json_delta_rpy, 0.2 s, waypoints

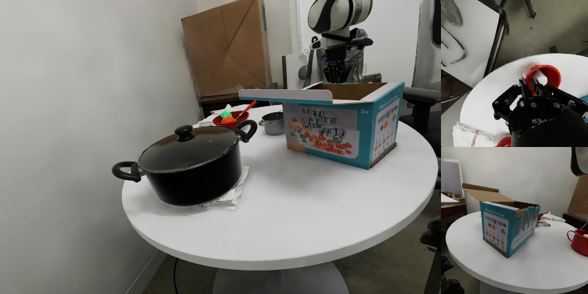R 620 -399 79, -2 1 -100, -87 49 3, 21. Camera 193 471 313, 77 -49 -40, -60 -77 -21

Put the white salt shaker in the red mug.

{"arm": {"position": {"x": 4.7, "y": -3.7, "z": -9.9}, "rotation": {"roll": -0.9, "pitch": -1.2, "yaw": 0.0}, "grip": 0.23}}
